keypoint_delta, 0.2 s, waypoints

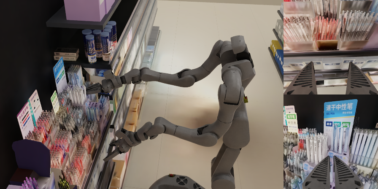R -359 1110 1654, -95 24 -19, -21 -6 98, 12. L -204 1361 1367, -75 65 14, 19 1 98, 119. Base. Camera 1385, 0 56 83, 100 0 0

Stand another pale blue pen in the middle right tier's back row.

R500502500502500493499499508 L500500500499500496500500504 B500500500
